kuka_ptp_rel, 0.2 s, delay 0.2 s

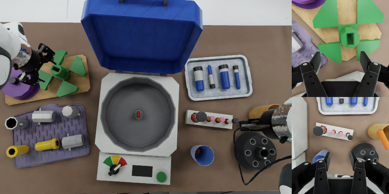R joints 45 -22 -30 -122 -12 102 17, 450 -320 271, 0 -1 -100, 7 -100 1, 46. L joints 12 18 -22 -93 5 110 -68, 647 361 170, -1 -3 -100, 87 -49 1, 74. Camera 444 9 851, 16 -2 -99, 0 -100 2

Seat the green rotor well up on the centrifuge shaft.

R: GRIP(45.8)
L: PTP_REL {A1 -0.49, A2 0.81, A3 0.37, A4 0.32, A5 0.39, A6 0.37, A7 -1.48}
